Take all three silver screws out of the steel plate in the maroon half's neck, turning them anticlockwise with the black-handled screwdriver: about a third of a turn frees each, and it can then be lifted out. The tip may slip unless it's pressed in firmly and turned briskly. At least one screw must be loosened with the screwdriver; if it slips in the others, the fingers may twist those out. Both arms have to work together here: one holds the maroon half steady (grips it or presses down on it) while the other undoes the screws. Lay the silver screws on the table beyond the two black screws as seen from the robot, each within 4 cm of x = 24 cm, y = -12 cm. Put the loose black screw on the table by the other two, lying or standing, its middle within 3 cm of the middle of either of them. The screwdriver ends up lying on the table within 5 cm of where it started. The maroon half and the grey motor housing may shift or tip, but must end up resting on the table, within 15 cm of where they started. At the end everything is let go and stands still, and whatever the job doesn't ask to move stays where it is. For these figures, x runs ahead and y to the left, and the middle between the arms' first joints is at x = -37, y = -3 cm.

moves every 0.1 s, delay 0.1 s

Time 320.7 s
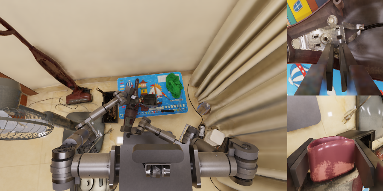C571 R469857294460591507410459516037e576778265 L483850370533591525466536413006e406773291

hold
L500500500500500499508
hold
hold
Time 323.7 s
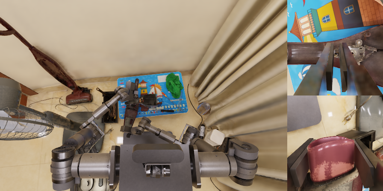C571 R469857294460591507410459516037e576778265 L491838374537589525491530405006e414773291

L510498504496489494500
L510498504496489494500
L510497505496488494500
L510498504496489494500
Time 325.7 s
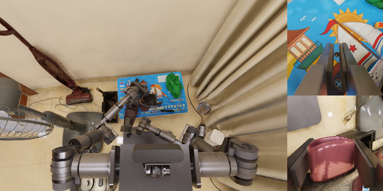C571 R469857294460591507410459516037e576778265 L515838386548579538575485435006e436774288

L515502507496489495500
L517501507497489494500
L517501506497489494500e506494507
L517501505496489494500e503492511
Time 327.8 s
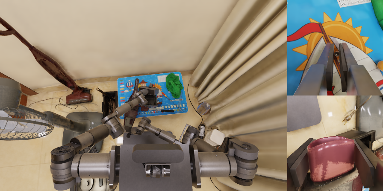C571 R469857294460591507410459516037e576778265 L531854391546576546588465469006e450761298

L501499500500500499505
L500500500500500500495
hold
hold
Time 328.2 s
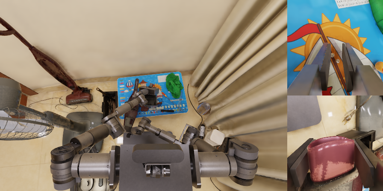C571 R469857294460591507410459516037e576778265 L532854391547575546588464469012e450761298

hold
hold
L498493501
L496486502
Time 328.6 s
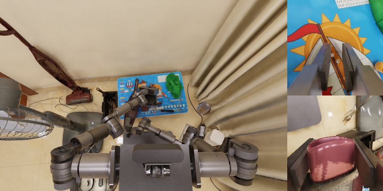C571 R469857294460591507410459516037e576778265 L532853391547575546588464469012e449762298

L488472502500498500500
L481462501500496500500
L471473494496483496500e468523482
L462486487492469494500e479526471
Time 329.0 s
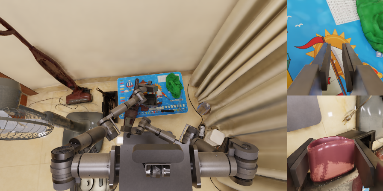C571 R469857294460591507410459516037e576778265 L526840391544575548590462477012e442768294

L458494481492467495500
L459497478491467494500
L464498478490467492500
L469498480491467493500e505508480
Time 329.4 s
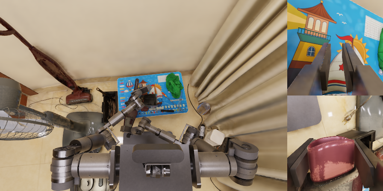C571 R469857294460591507410459516037e576778265 L507837385524579556585455528012e439777280

L478499483491466493500e509501492
L483499488492468494500
L487499488492467494500
L488501486491466493500e521491505
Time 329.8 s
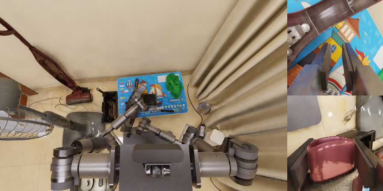C571 R469857294460591507410459516037e576778265 L496836378503585552552454572012e445778276

L491501487491468493500e509490516
L488501491492470495500
L491509489495482497500
L495517487499493499500e486505501
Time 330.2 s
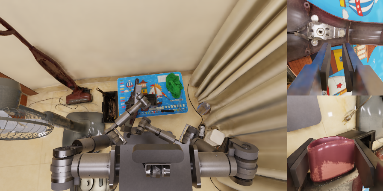C571 R469857294460591507410459516037e576778265 L491838372489591539509462592012e450775279

L496520486499497499500e480507502
L494517491
L497509496
L499503498e495500503
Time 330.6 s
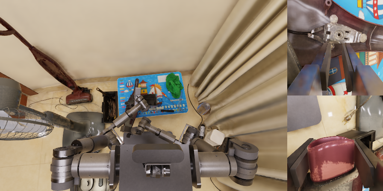C571 R469857294460591507410459516037e576778265 L490845368489592537505463593012e446776279

Le496500504
hold
hold
hold
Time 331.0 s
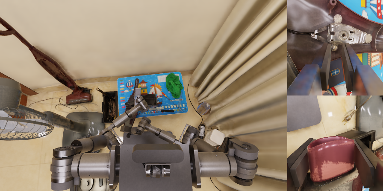C571 R469857294460591507410459516037e576778265 L490845367489592537505463593012e444777279

L499504501502500499500
L497507504503500498500
L496508502e484501508
L498507501e486498511
L496502503
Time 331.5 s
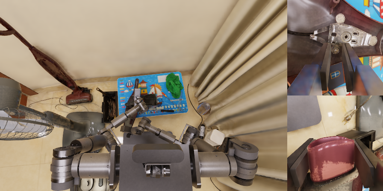C571 R469857294460591507410459516037e576778265 L489848368491592539504461592012e441777280

hold
hold
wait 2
L501502500
L502505500
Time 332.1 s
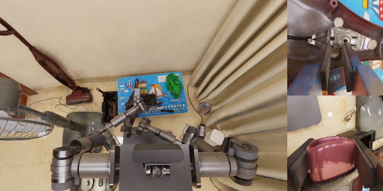C571 R469857294460591507410459516037e576778265 L489848368490591539504461592012e440777281

L501504501
L500503501
hold
Le496499504
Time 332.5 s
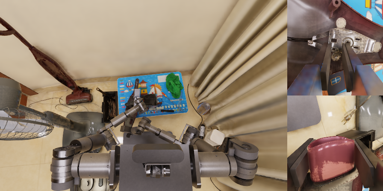C571 R469857294460591507410459516037e576778265 L489850368490591539504461592011e440777282

Le496499504
hold
hold
hold
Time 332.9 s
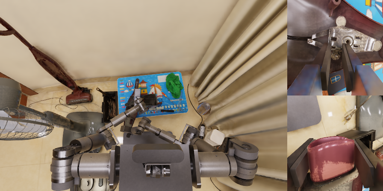C571 R469857294460591507410459516037e576778265 L489850368490591539504461592011e440776282

L500501500
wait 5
L500501500500500500495
L500501500500500500495
L500500500500500500495
L499499500500500500495
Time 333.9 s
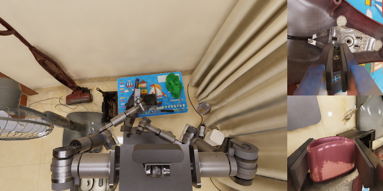C571 R469857294460591508410459516037e576778265 L489850368490591540504461592006e440776282

L500500500
hold
hold
L500500500500500500508
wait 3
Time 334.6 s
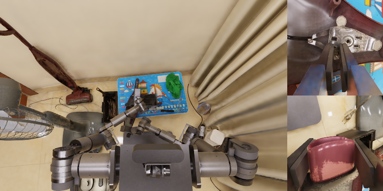C571 R469857294460591508410459516037e576778265 L489850368490591540504461592006e440776283

L500499499498500500500
L500498499496500500500
L500496500495500500500
L499496500494500501500
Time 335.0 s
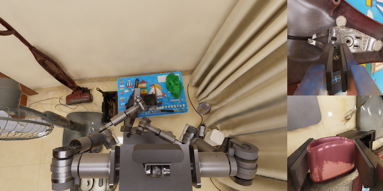C571 R469857293460591507410459515037e576778265 L489850368490593535504465594006e440776284

L500495501499500500500
L501494501504500499500e491502501
L500496498504500500500e490504497
L497498499505500501500
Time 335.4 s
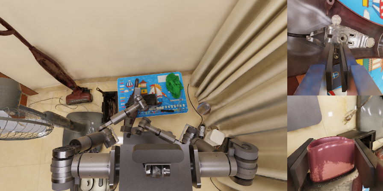C571 R469857294460591507410459515037e576778265 L489847369490593537504464593006e439775285

hold
L500501498
hold
hold
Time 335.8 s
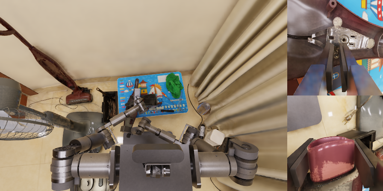C571 R469857294460591507410459515037e576778265 L489847368490591540504460592006e438776284

L500498500
L500495501
L501490503
L502485506
L504483509500502500500
L507482510500503500500
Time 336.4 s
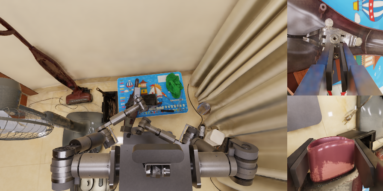C571 R469857294460591507410459515037e576778265 L489843370490591540505460592006e438775285

L506488508502507501500
L506493506503512502500
L504497505503513503500
L503498505503512503500
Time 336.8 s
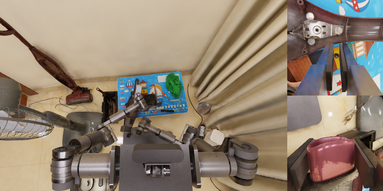C571 R469857294460591507410459515037e576778265 L492838373494590544517458589006e437774287

L504498505503512503500
L505498506503512503500
L505498505503513503500
L505498505504513502500e495504494
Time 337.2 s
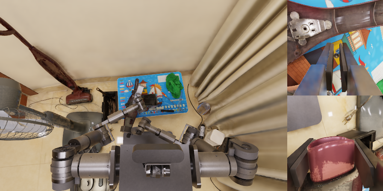C571 R469857294460591507410459515037e576778265 L495837375499587549536455582006e433774288

L504498505504512502500e498505492
L505500502502512503500
L505499504502512503500
L504499505503512503500
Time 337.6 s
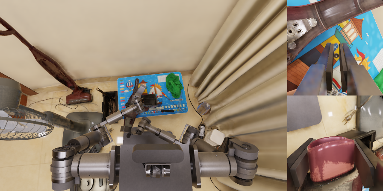C571 R469857294460591507410459515037e576778265 L497837377506585553553453570006e431775287

L505499506503512503500e498504494
L505499505503512503500e501505491
L507500502503512502500
L506500504503512502500
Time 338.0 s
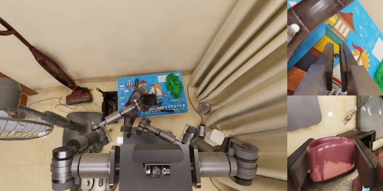C571 R469857294460591507410459515037e576778265 L500836380513582556567452556006e429776287

L504500505503512503500
L505499505503513503500e499502496
L508500507503513503500e505502495
L513502507502511502500
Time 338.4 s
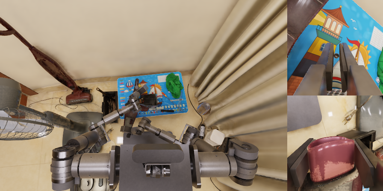C571 R469857294460591507410459515037e576778265 L503836382520580556579453538006e426776288

L515502508503512502500
L514502509504512503500
L514502508503512503500e508497504
L513502508503512503500e509497502
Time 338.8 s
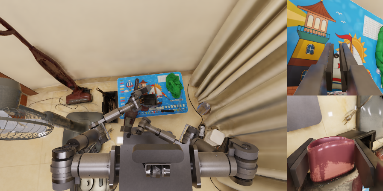C571 R469857294460591507410459515037e576778265 L510837385528578556587454520006e427774291

L516502507503512502500
L515503508503512502500
L514502509503512503500
L514502508503512503500e510493507
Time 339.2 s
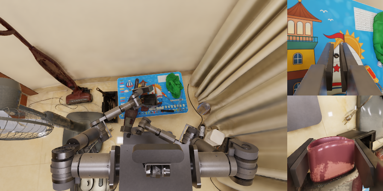C571 R469857294460591507410459515037e576778265 L516838388536577553590457501006e429771294

L514502509504512503500e513494506
L516503507503512502500
L514503507503512502500
L512504508503512503500
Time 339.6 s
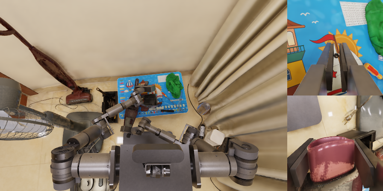C571 R469857294460591507410459515037e576778265 L523840391543576550590461481006e433767298

L512509506502509503500e518492505
L512511506502506501500e523494500
L514517499
L509522498
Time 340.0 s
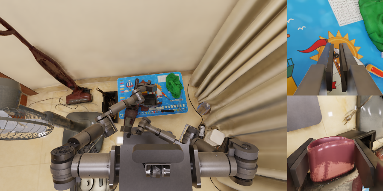C571 R469857294460591507410459515037e576778265 L528845393547575547588464469006e439763301

L507520497
L506516497
L505510498
L503506499
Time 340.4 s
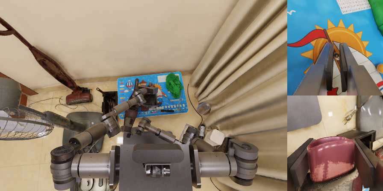C571 R469857294460591507410459515037e576778265 L530853392547575546588464469006e446761301

L502502500
hold
hold
hold
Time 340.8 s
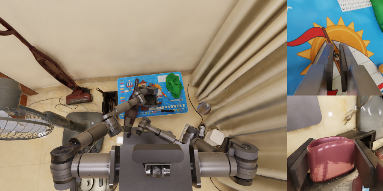C571 R469857294460591507410459515037e576778265 L531854392547575546588464469006e448760302

hold
R500500500500500500522 L500500500500500500514
R500500500500500500522 L500500500500500500507
R500500500500500500505
hold
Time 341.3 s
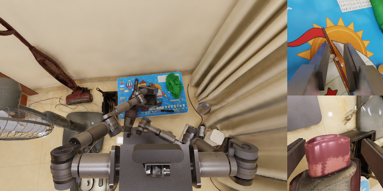C571 R469857294460591507410459515058e576778265 L531854392547575546588464469014e448760302

hold
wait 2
L499497500
L499494500
R502495499e500503486 L497486501
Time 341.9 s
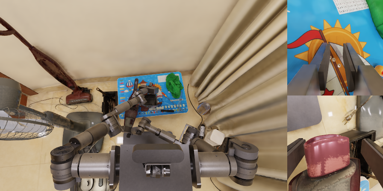C571 R469857294460591507410459515058e576778264 L531852393548575546588464469014e447760301

R505489499e502505484 L494481502
R509477496 L490473503
R514467497 L488467504
R521459498 L485466503500505507500
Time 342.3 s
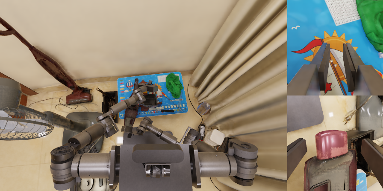C571 R473850292461592507410460516058e579780261 L529842393547575546588464468014e440763302

R527455498 L483467501499510513500e490488515
R530463500e523508497 L486469504500510512500e497489512
R531472502e523508497 L491474503500507508500
R522483501 L494483502500505505500
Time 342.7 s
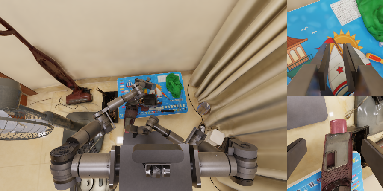C571 R484833292461592507410460516058e587783261 L522830393540583539588478458014e435760306

R513490501 L496489503501503503500
R507496500 L497495502
R502499500 Le503502497
Le503502497
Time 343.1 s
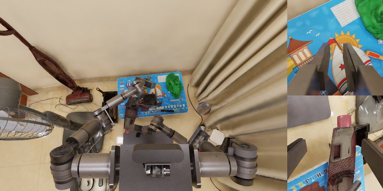C571 R489829292460592507410460516058e591784261 L521826394538584538587482454014e434757308

hold
hold
hold
hold
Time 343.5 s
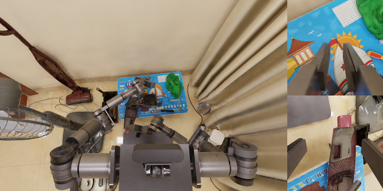C571 R489829292460592507410460516058e591784261 L520826394537584538587482454014e435758308

hold
hold
hold
hold
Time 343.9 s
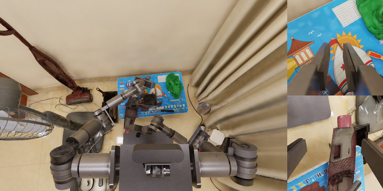C571 R489829292460592507410460516058e591784261 L520826394538584538587482454014e435758308

hold
hold
hold
hold
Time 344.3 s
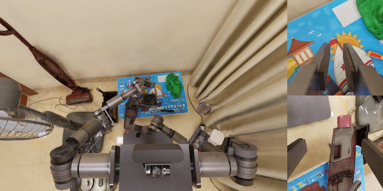C571 R489829292460592507410460516058e591784261 L520826394538584538587482454014e435758308

hold
hold
hold
hold
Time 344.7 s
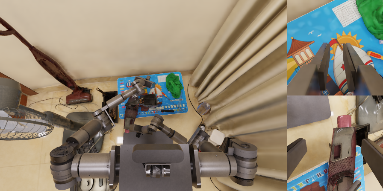C571 R489829292460592507410460516058e591784261 L520826394538584538587482454014e435758308

done
